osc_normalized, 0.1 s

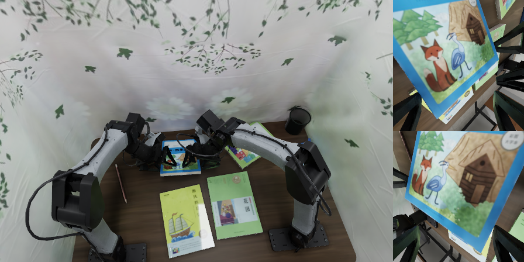R 265 25 122, -18 61 -77, 7 -78 -63, 83. L 270 130 130, -21 -62 -76, -12 -75 65, 83. Camera -87 30 919, 53 -3 -85, -9 -100 -2

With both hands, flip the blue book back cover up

[-0.030, -0.014, 0.063, -0.011, 0.010, 0.005, -0.68, -0.042, -0.025, 0.106, -0.033, -0.010, -0.004, -0.67]
